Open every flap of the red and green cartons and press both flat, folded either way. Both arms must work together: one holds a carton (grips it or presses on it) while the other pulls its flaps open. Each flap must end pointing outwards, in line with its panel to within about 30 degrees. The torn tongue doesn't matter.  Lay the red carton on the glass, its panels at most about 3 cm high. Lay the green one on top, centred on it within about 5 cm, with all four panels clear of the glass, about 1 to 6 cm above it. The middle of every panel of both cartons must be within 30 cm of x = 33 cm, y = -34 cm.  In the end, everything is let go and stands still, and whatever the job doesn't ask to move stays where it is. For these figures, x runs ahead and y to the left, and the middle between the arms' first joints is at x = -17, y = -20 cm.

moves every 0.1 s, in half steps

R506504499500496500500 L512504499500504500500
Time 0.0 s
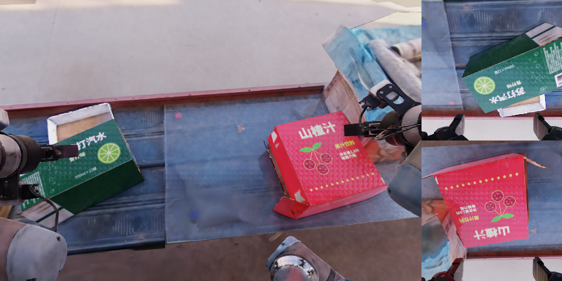C561 R591645341497587548400500495088 L406647326497588547400501492088

R510508499500492500500 L524506498500508500500
R514512497498488498500 L534510499500512502500
R518514498498484498500 L542512498498514502500
R520516498498484498500 L544512498498516502500
R520518498498482498500 L546512498498516502500
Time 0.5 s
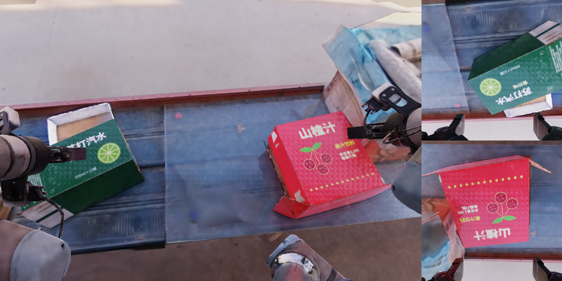C561 R593646340495588548401501489088 L411648326499588547400500498088

R520518498498482500500 L549512496498518502500
R520518498498482500500 L549514496500518502500
R520518498498482500492 L549514496500518502493
R522518498498482498492 L549514496500518502493
R522518498498484498492 L548514498500516502493
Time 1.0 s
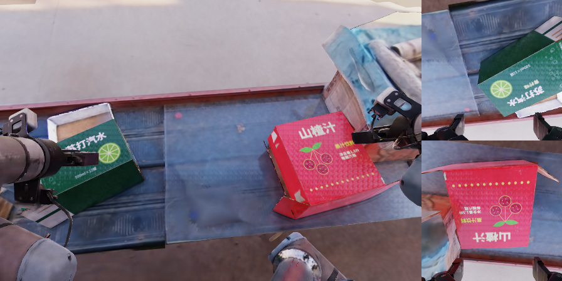C561 R596649340491588547402501479084 L418650325503589546400500507085

R522518498498484498490 L548512498498516502490
R522518498498484498500 L548512498498516502500
R520518498498482500500 L548512498498516502500
R520518498500482500500 L549514496498516502500
R520518498500482500500 L549514496498518504500
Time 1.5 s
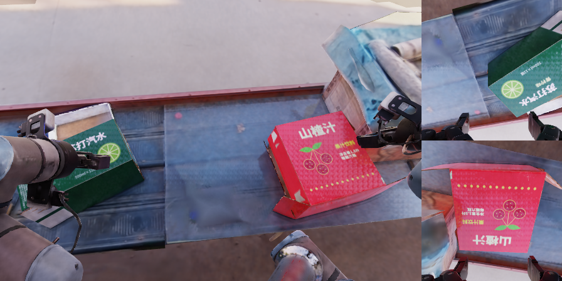C561 R600651340488589545404502471077 L426652325506589545401499516077

R516512497500486500500 L538510497500514502500
R516512497500486498500 L538510497500514502500
R516514497498486498500 L538510497500514502500
R518514498498486498500 L542512498500514502500
R520516498498484498500 L544512498500516502500
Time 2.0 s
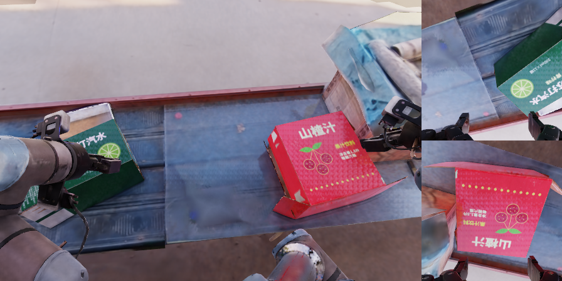C561 R602653339486589544407503463077 L432653325508589544403498523077

R522516498498484498500 L546512498498516502500
R522514498498482498500 L548512498498516502500
R522514498498482498500 L548514498498516502500
R522514498498482498500 L551514496498518502500
R522514498500482498494 L551514496500518502495
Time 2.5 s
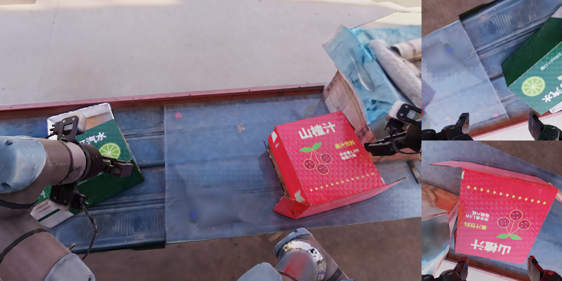C561 R605656339483589541411504455077 L439655324511590543405497531077

R522514498500482500494 L551514496500518502495
R522514498500484500494 L550514498500518502495
R522516498498484500490 L548514498500518502490
R522516498498484498500 L548514498498516502500
R522516498498482498500 L548514498498516502500
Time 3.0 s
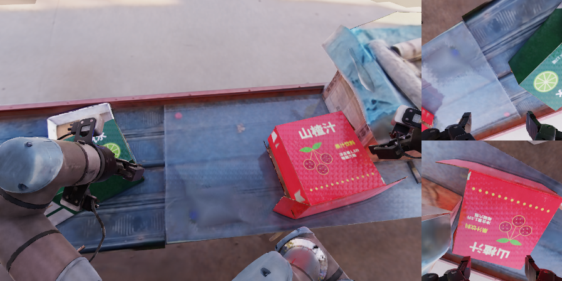C561 R609658339480590539415504448069 L446657324514590541408496540070

R522516496498482498500 L551514496498516502500
R522514496498482498500 L551514496498518502504
R522514496498482498500 L551514496498518502500
R522514496498482498500 L551514496500518502500
R522514498498482498500 L548514498500518502500
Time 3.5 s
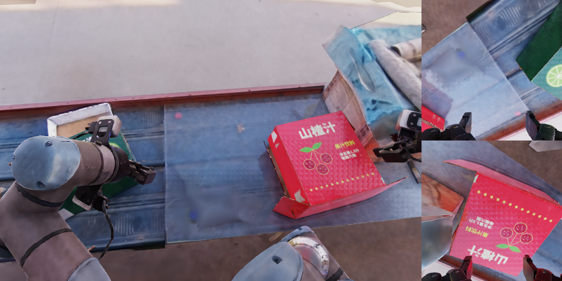C561 R612661338477590537420504440067 L453659323517590539412496548072

R522514498500482498500 L548514498500518502500
R522516498500482498500 L548514498498518502500
R522516498500482498500 L550514498498516504500
R522516496498484498500 L551514496498516504500
R522514496498484498500 L551514496498516502500
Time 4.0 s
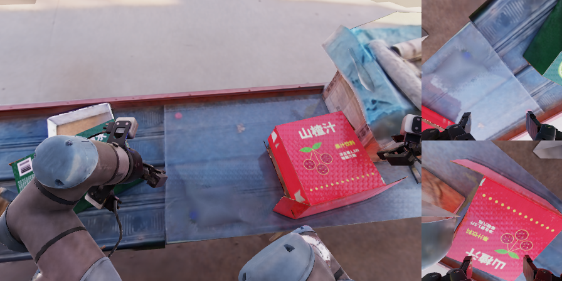C561 R615663338475590534426505433067 L461661323519591537417495555072

R522514496498484498500 L551512496500518502492
R522514496498482498500 L550512498500518502492
R522514498498482498500 L550512498500518502492
R522516498498482498500 L548514498500518502490
R524516498498482498500 L549514496498518502500
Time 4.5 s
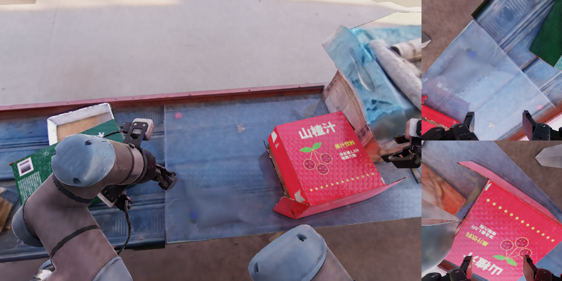C561 R618665337473591531433505426067 L468663323521591535422494562064

R524516496498482498500 L549514496498516502500
R524516496498482498500 L551514496498516502500
R522514496500482498500 L551512496498516502500
R518510498500486498500 L538508497500514502500
R516510497500488498492 L538508497500514502500
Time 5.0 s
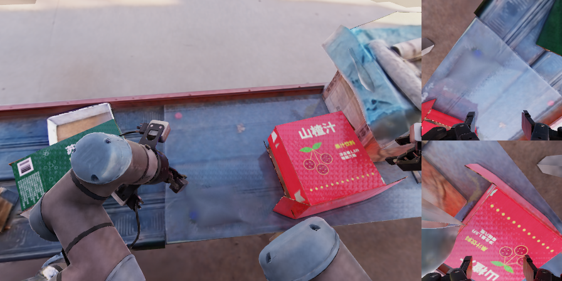C561 R621668337471591528440505421067 L475665322523592532428494569062

R518512498498486498492 L540508500500514502500
R520514498498486498492 L544508498500514502500
R522514498498484498490 L546510498500516502500
R522514498498484498500 L548510498500516500500
R522514498498482498500 L548510498498518500500
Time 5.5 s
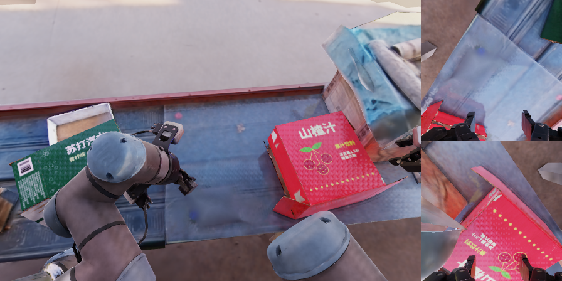C561 R624670337470592525446505416058 L481667322525592530433494574062

R522514496498482498500 L550510498498518500500
R522516496498482498500 L550510498498518502500
R522516496498482498500 L550510498498518502494
R522516496500482498500 L551512496500516502494
R522516496500482498500 L551512496500516502494
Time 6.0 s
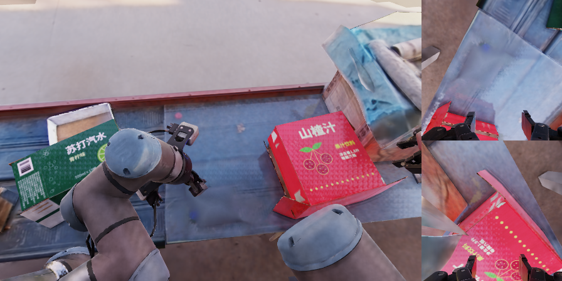C561 R627672336469592522454505411057 L488669321526593527440494580060

R522514498500482498500 L551512496500516502490
R524514498498484498500 L551510496500518502500
R524514498498484498500 L550510498500518502500
R524514498498484498500 L550510498498518502500
R524516498498482498500 L550510498498518502500
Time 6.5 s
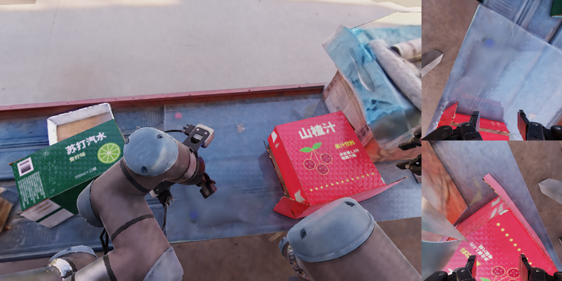C561 R630674336468593518462505408057 L495670321527593524447494585052

R524516498498482498494 L551510496498518502500
R524516496498482498494 L551510496498516502500
R524516496498482498494 L551512496500516500500
R522514498498482498490 L550512498500516500500
R524514498500482498500 L550512498500518500500
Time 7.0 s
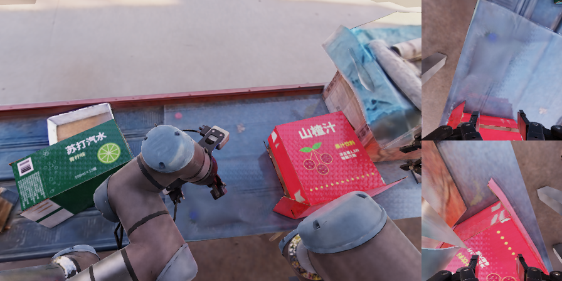C561 R634677335467593515471504405051 L503672320529594521455494589052

R524514498500482498500 L550512498500518502500
R524514498500482498500 L551510496498518502500
R524516498498482498500 L551510496498518502500
R524516496498482498500 L551510496498518502500
R524516496498482498500 L551510496500516502500
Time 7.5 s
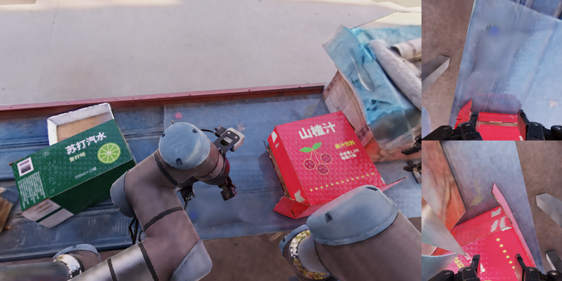C561 R637679335467594511480504402047 L510674320529594517463494593052

R522516498498482498500 L550512498500516502500
R522516498498482498500 L550512498500516502500
R522514498498482498500 L550512498500518502500
R522514498498482498500 L551512496498518502500
R524514498500482498500 L551510496498518502500
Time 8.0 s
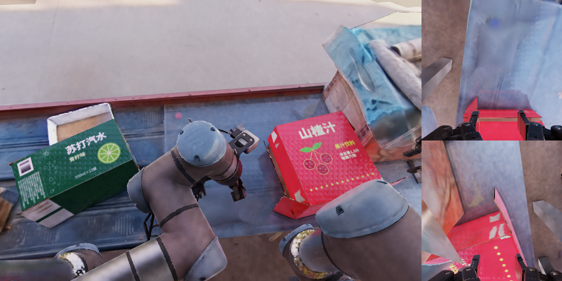C561 R640682334467594507489504401047 L517676319530594514472494596052

R524516498500482498500 L551510496498518502500
R518512500500486498500 L540508498500514500500
R518512500500488498495 L540508498500512500493
R518512498498486498495 L540508498500514500493
R520512498498486498495 L544510498500514500493
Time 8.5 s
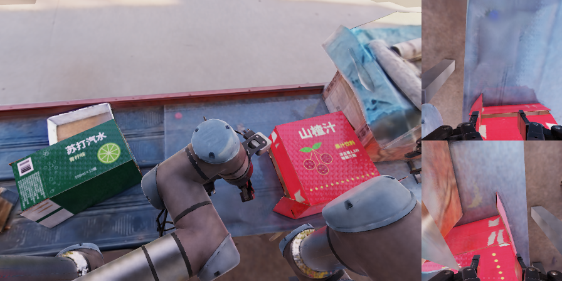C561 R643684334467594505496504400045 L523678319530595512479495598050

R522514498498484498490 L546510498498516502490
R522514498498482498500 L548512498498516502500
R522516498498482498500 L548512498498516502500
R522516498498482498500 L550512498500518502500
R524516498500482498505 L551512496500518502500
